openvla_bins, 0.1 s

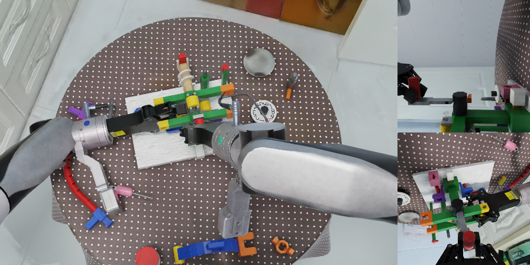R 3 -8 927, -31 -15 94, -95 11 -29, 16. L -36 -36 1034, 97 -23 -1, 8 30 95, 22. Camera 1075, 0 -32 -95

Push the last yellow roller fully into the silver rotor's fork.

128 129 131 128 128 128 0 128 128 128 128 128 128 0
